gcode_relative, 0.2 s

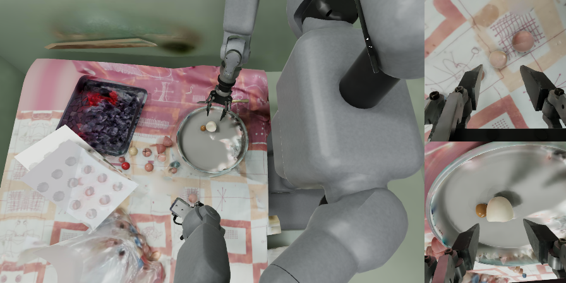R 245 -197 76, 24 44 -86, -94 33 -10, 56. L 336 193 102, 17 -13 -98, -58 -81 0, 46. Camera 261 208 1064, 0 -29 -96, -100 1 0

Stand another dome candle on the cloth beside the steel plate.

T1 G91 G1 X2.2 Y2.3 Z-4.4 A-1.8 B0.4 C-0.9 S57.6
T2 G91 G1 X1.9 Y-1.5 Z0.4 A-0.1 B-0.3 C-0.2 S46.5
